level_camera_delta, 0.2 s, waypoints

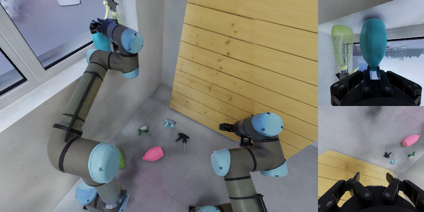R 375 678 404, 8 89 46, -98 -1 19, 88. L -288 318 768, -66 8 75, -75 -1 -66, 24. Camera 1099, 1 77 63, 100 -1 0

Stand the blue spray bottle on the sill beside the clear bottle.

L500502500500500500476
